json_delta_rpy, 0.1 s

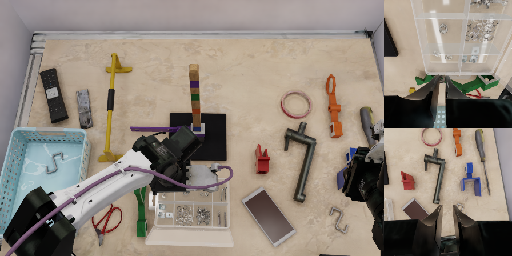R 205 -324 259, 74 -11 -66, -14 -99 0, 17. L 225 85 78, 0 -17 -99, -100 3 0, 8. Camera -7 1 983, 40 2 -92, 0 -100 -2

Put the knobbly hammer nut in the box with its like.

{"right": {"grip": 0.18}, "left": {"position": {"x": 0.0, "y": -0.3, "z": -7.7}, "rotation": {"roll": -0.1, "pitch": 0.0, "yaw": 0.0}, "grip": 0.00}}
